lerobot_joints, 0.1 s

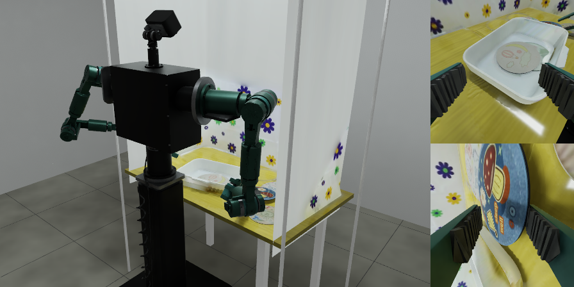R joints 94 -94 46 70 -54 -45 -15, 401 -164 47, 79 20 -58, -56 -14 -82, 46. L joints 106 62 -70 -108 -33 22 14, 352 324 158, 60 -62 -50, -72 -69 0, 80. Camera -992 -1085 917, 72 60 -34, 64 -77 0
{"right_j1.pos": 94.0, "right_j2.pos": -93.8, "right_j3.pos": 46.4, "right_j4.pos": 70.0, "right_j5.pos": -54.2, "right_j6.pos": -44.6, "right_j7.pos": -14.6, "right_grip.pos": 57, "left_j1.pos": 106.1, "left_j2.pos": 61.6, "left_j3.pos": -70.2, "left_j4.pos": -107.8, "left_j5.pos": -32.7, "left_j6.pos": 22.2, "left_j7.pos": 13.6, "left_grip.pos": 100}

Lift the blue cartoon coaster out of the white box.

{"right_j1.pos": 94.0, "right_j2.pos": -93.8, "right_j3.pos": 46.4, "right_j4.pos": 69.9, "right_j5.pos": -53.6, "right_j6.pos": -44.5, "right_j7.pos": -14.9, "right_grip.pos": 57, "left_j1.pos": 106.1, "left_j2.pos": 61.6, "left_j3.pos": -70.2, "left_j4.pos": -107.8, "left_j5.pos": -32.7, "left_j6.pos": 22.2, "left_j7.pos": 13.6, "left_grip.pos": 100}
